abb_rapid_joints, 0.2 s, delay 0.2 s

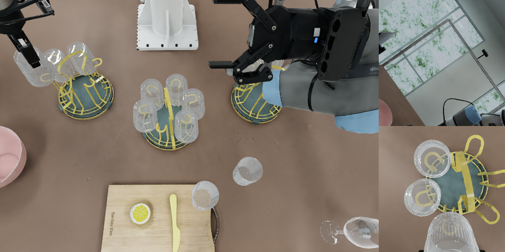R joints 45 -83 136 -112 115 -74, 362 -386 258, 2 -9 -100, 81 59 -3, 68. L joints -60 -143 -68 -213 -127 -104, 565 52 542, -1 -100 -1, -57 0 82, 88. Camera 834 -16 815, -40 9 -91, 7 100 7
T_ROB_R: MoveAbsJ [45.4,-83.0,136.0,-111.8,114.9,-73.7], vmax, fine, tool0;
T_ROB_R: g_MoveTo 67.5;
T_ROB_L: MoveAbsJ [-59.5,-142.8,-68.2,-212.8,-126.6,-104.1], vmax, fine, tool0;
T_ROB_L: g_MoveTo 87.6;

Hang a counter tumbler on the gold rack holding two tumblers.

T_ROB_R: MoveAbsJ [42.9,-85.4,132.2,-104.8,113.5,-71.1], vmax, fine, tool0;
T_ROB_R: g_MoveTo 27.5;
